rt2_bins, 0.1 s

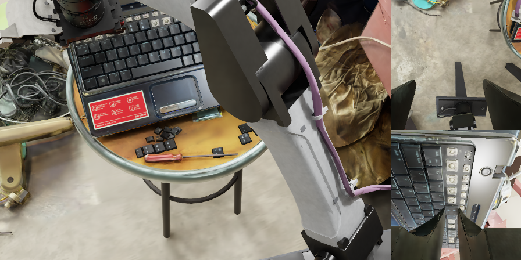R 426 6 117, 38 0 -93, 92 6 38, 15. L 277 280 317, 47 2 -88, 3 -100 0, 87. Camera -120 4 713, 48 -12 -87, -23 -97 0

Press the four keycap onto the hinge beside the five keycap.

0 128 128 128 128 128 128 230 128 128 128 128 128 128 0
